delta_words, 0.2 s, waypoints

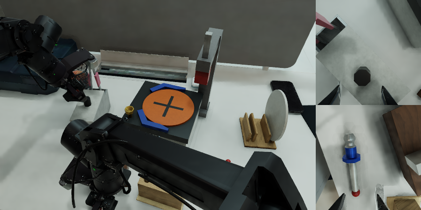R -105 545 254, -9 99 6, 33 -3 94, 27. L -218 459 515, 32 91 28, 65 0 -76, 42. Camera 606, 0 70 72, 100 0 0

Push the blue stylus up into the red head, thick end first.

R left 4 down 1 near 7 tipnear 2 ccw 2 tipright 1 open 1 L right 0 open 1
